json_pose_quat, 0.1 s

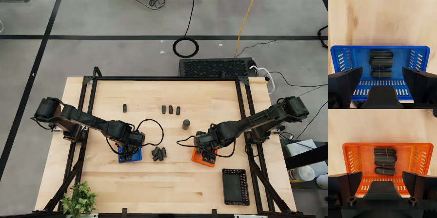R -63 -206 78, 2 7 -100, -95 30 0, 69. L -56 196 59, 1 1 -100, 99 16 1, 69. Camera -292 8 1031, 41 0 -91, 0 -100 0
{"right": {"position": [-0.063, -0.206, 0.078], "rotation": [0.029, -0.591, 0.806, 0.019], "gripper": 0.069}, "left": {"position": [-0.056, 0.196, 0.059], "rotation": [0.001, 0.649, 0.761, 0.007], "gripper": 0.069}}

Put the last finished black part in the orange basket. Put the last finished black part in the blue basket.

{"right": {"position": [-0.031, -0.188, 0.115], "rotation": [0.028, -0.603, 0.797, 0.015], "gripper": 0.070}, "left": {"position": [-0.040, 0.198, 0.089], "rotation": [0.002, 0.651, 0.759, 0.006], "gripper": 0.070}}
